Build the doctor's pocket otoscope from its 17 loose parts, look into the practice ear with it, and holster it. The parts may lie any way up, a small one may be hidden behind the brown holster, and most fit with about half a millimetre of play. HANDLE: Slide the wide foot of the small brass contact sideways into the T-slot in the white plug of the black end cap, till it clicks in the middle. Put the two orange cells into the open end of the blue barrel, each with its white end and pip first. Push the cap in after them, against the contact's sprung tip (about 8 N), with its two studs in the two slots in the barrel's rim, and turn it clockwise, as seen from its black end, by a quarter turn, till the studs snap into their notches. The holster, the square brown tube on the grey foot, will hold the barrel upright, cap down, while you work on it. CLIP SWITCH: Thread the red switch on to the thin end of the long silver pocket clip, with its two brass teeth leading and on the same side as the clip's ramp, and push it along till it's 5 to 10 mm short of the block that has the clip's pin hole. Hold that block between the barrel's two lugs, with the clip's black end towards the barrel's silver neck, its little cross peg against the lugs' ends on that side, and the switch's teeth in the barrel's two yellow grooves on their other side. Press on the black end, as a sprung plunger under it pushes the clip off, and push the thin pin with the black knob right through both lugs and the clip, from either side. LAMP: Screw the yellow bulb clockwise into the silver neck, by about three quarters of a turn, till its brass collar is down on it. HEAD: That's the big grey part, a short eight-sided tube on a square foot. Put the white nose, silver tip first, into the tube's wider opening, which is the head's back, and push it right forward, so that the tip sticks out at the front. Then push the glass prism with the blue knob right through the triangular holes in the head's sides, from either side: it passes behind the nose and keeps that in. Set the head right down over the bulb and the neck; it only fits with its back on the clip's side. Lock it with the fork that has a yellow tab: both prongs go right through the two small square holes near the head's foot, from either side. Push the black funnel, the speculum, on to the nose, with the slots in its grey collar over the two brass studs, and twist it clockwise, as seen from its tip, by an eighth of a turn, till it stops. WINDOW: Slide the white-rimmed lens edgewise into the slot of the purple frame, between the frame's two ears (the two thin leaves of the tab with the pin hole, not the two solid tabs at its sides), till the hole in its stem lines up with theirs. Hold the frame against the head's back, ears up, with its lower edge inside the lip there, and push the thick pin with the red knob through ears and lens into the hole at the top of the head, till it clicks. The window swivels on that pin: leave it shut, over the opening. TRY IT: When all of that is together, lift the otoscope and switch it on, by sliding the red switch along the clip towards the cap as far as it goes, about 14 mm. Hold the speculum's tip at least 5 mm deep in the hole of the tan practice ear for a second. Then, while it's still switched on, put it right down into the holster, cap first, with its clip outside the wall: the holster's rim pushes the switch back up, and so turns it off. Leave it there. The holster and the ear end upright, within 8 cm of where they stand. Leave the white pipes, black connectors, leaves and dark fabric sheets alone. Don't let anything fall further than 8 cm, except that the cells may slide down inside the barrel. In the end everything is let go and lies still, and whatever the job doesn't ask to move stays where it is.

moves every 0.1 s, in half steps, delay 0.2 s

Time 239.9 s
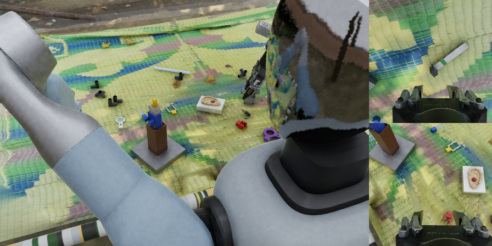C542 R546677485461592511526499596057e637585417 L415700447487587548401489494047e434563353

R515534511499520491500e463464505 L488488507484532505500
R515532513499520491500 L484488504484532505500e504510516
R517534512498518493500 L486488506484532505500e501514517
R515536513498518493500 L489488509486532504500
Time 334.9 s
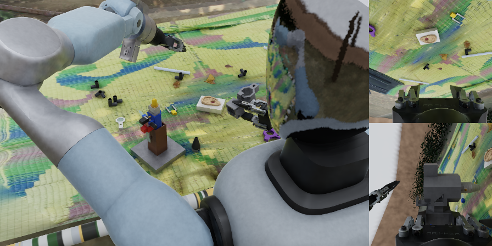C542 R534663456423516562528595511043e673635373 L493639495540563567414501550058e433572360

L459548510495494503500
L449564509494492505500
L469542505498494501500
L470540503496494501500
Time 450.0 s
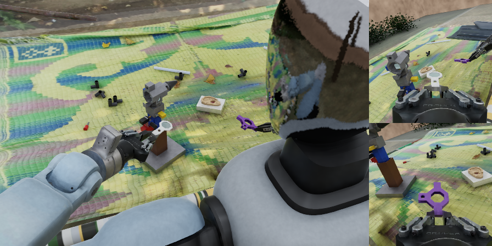C542 R555698467418545536549523584015e664602396 L478659421544540580579526444015e414606276

R487486488498504508490 L582498513498510514490
R490488493498502506490 L552492508500506508490
R489486495500502506490 L548498513500504506490
R488484492500504506490 L556508521498502512490
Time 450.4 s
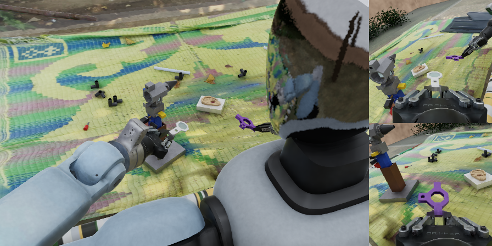C542 R553696465417542537550525583015e666604394 L489661423543546577574530440015e411616286

R487484488498504508490 L577506522496506511490
R490488491 L548498513500504506490
R491486495500502506490 L544502520501502504490
R490482493500504506490 L552518528497502510490
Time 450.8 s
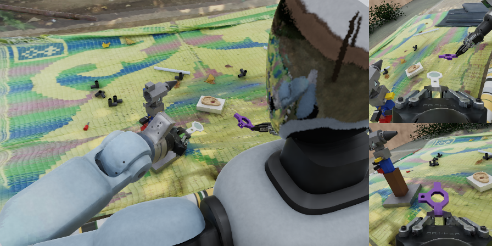C542 R551693463416539538550528582015e667605393 L500663426541551575571534438015e408627302

R488482490498504508490 L570518532497504510490
R490486493 L535512521500502508490
R491486495501502504490 L534512525500502508490
R490482493500504506490 L541522538498498508490e518470606
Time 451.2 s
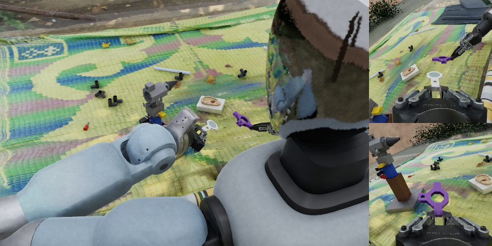C542 R549691462416536540551531580015e668605391 L510665431539555574568537437015e408627322

R488480490500502508490 L553524539498500508490
R491484495500502506490 L531516528
R493488496 L524514524499500504490e517476553
R493490496499502504490 L519514527e518468551
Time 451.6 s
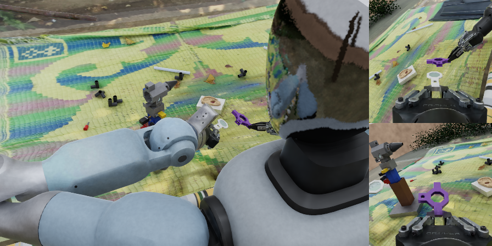C542 R548688460415533541551533579015e669606390 L519669437536557574567539437015e411622340

R493488496 L521510527
R494488498499502504490e505508491 L514510523499500502490
R496490499 L514510517e515472532
R497496497499502504490 L510508514e514460529
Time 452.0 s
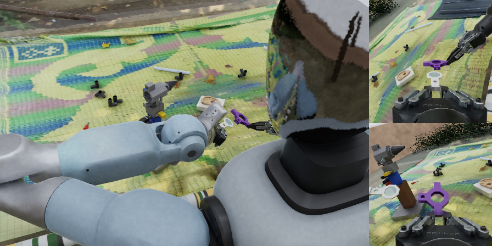C542 R547686459415532542551534579015e669606389 L523671441535558573566540437015e414619349

R499496498 L506506514
R498496499 L506506514501500502490
R498494499 L509506513e515468526
R496492501 L511506512e516456528
